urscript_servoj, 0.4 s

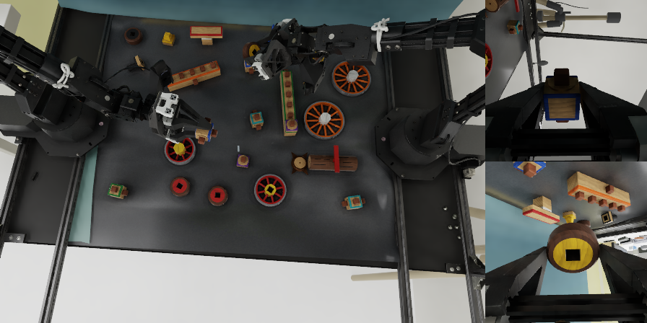R joints -17 1 29 -24 14 -149, 161 -19 158, 31 66 -69, -89 45 3, 51. L joints -10 -10 62 0 -47 -92, -70 74 206, -17 -98 -9, 3 -9 100, 30. Camera -307 -14 811, 27 1 -96, 7 -100 1
servoj([-0.3044, 0.0135, 0.5123, -0.4254, 0.2516, -2.5928]) # right
rq_move(56) # right
servoj([-0.1809, -0.1764, 1.0836, 0.0008, -0.8231, -1.6138]) # left
rq_move(136) # left

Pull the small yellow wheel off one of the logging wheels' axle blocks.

servoj([-0.2883, 0.4250, -0.0993, -0.1097, 0.9966, -2.6526]) # right
rq_move(219) # right
servoj([-0.1896, -0.1664, 1.0851, 0.0044, -0.8195, -1.6255]) # left
rq_move(255) # left
